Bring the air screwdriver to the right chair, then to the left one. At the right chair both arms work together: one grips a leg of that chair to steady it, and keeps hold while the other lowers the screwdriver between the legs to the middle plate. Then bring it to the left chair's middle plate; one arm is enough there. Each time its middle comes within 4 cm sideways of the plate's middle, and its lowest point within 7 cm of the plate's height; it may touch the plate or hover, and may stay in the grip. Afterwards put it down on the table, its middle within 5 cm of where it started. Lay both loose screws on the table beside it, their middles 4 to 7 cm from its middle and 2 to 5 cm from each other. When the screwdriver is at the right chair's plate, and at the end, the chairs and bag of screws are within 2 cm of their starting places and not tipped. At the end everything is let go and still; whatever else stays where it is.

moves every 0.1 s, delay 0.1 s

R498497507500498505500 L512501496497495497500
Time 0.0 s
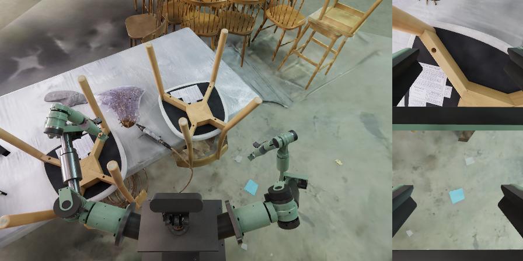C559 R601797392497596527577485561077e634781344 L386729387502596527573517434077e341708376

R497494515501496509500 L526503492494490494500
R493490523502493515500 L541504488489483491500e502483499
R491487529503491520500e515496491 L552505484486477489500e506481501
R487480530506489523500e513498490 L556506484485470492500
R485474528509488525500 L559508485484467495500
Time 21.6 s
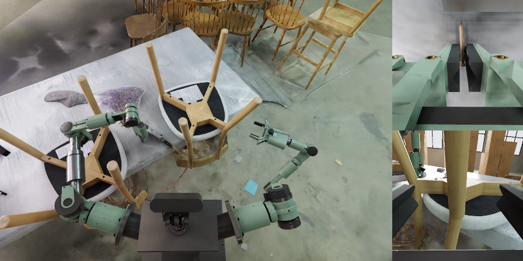C559 R583743406409500541541492591075e616793334 L426787406500600500582500443006e355713381

hold
hold
L500500500500500500514
L500500500500500500511
L500491499501502500510
L499481498501503501500
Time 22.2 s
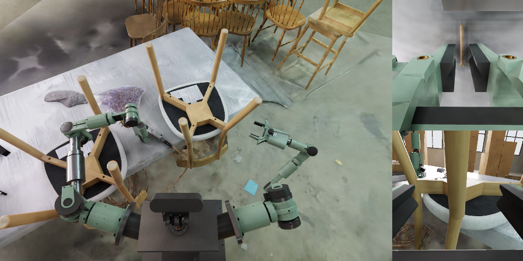C559 R583743406409500541541492591075e616793334 L426787406500600500582500443015e355713381

L497475484499510502511
L495473470498517503511
L500484458491524505509
L506496451485529508500
L505499452491528505500
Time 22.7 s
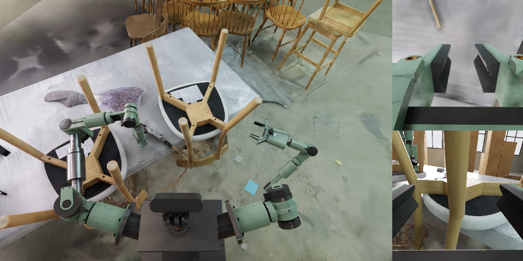C559 R583743406409500541541492591075e616793334 L426777392493599492561498421025e357708382

L501498456497527501500
L496497465502523499500
L494497472505518497500
L495502482504512497500e495511499
L496507490503508499500e497514499
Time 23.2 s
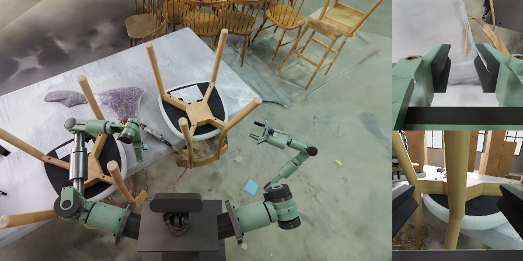C559 R583743406409500541541492591075e616793334 L426776372488599495524498403025e362708383

L498506495502504500500
L500501498
L500500500
hold
L499505501497499496500
L498510501495497491500
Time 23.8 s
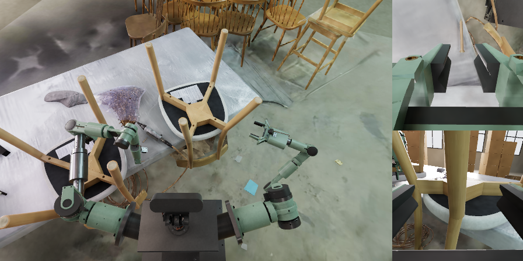C559 R583743406409500541541492591075e616793334 L425778370490599497519499402025e359712383

L496515501495495491500
L497518500495496493500
L498516499497498496500
L499514499e497518496
L500510499e502516499
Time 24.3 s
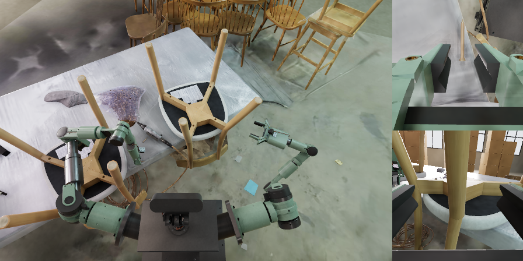C559 R583743406409500541541492591075e616793334 L424786371502600490524490403025e348720378

L500508498
L500504499500500500475
L500501500500501500475
L501500499500501500484
L500498500500500500494
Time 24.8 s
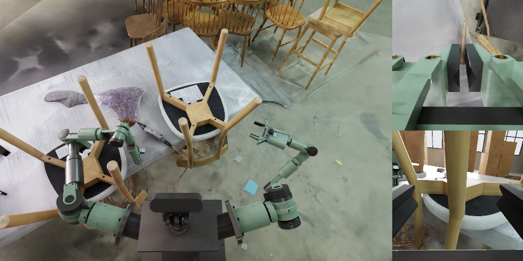C559 R583743406409500541541492591075e616793334 L424787371502600491523491403006e348723377

L501498499500500500494
L500498499500500500494
hold
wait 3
L499492502499498501494
L498484504499497502494
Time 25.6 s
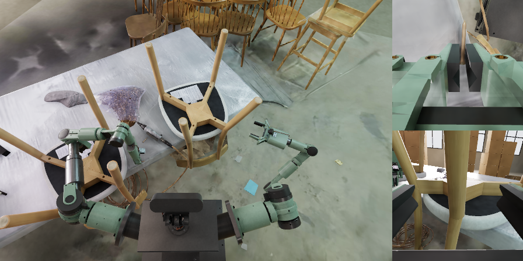C559 R583743406409500541541492591075e616793334 L424786370502599490524490403006e348723378

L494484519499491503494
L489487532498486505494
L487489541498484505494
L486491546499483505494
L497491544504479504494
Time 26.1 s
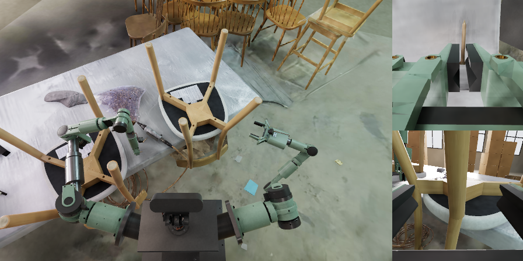C559 R583743406409500541541492591075e616793334 L420779384498599487544489411006e350717379

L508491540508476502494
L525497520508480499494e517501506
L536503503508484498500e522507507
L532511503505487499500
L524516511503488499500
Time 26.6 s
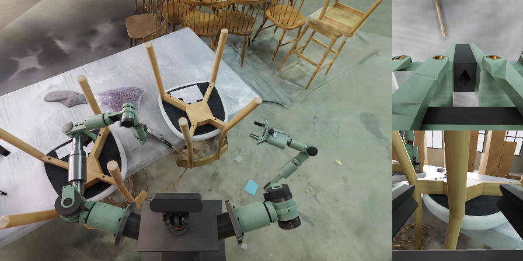C559 R583743406409500541541492591075e616793334 L428778397499600498575499433000e357715382

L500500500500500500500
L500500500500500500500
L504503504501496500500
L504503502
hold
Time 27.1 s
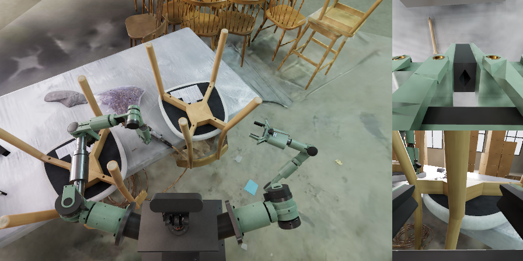C559 R583743406409500541541492591075e616793334 L432781399500600500579500439000e360716383

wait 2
L492495495500504500527
L484491491500507499527
L471492488497510499524
L462496486495514500506
L465496486498512501500
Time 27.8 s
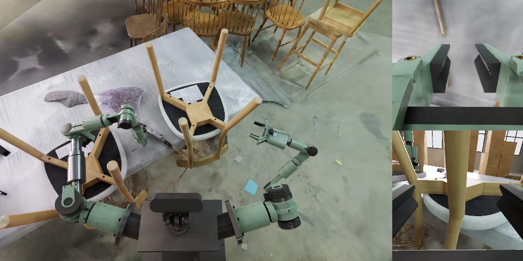C559 R583743406409500541541492591075e616793334 L422778395500600496568497427026e352716380

L472493487502510500500
L482499491503508499500
L489506494503505500500
L495505497
L498502499
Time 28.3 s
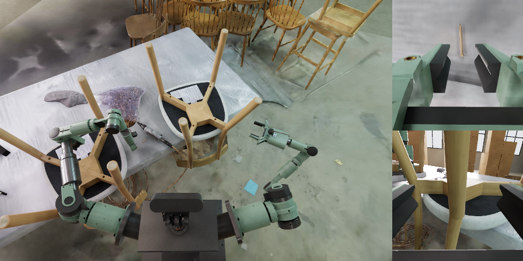C559 R583743406409500541541492591075e616793334 L413777390500600500559500419026e342717375

L500500500
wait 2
L500505500500498500500
L499510500500495500500
L499515500500495500500
L499517500500497500500
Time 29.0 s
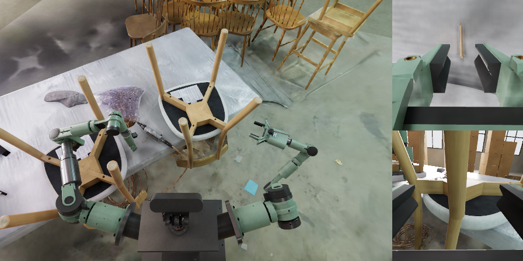C559 R583743406409500541541492591075e616793334 L413781390500600500562500421026e342718375

L500515500
L500513500
L500510500
L500507499
L500504500500500500474
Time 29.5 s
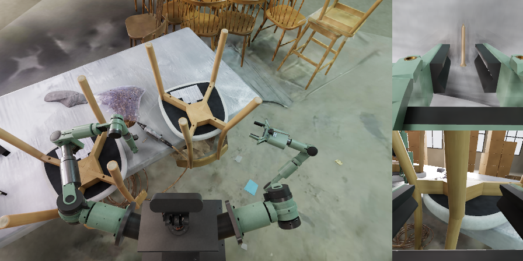C559 R583743406409500541541492591075e616793334 L412787390500600500564500423026e341722374

L500501500500500500474e501506499
L500500500500499500483e501505500
L500500500500500500494
L500500500500500500494
L500501501500499500494
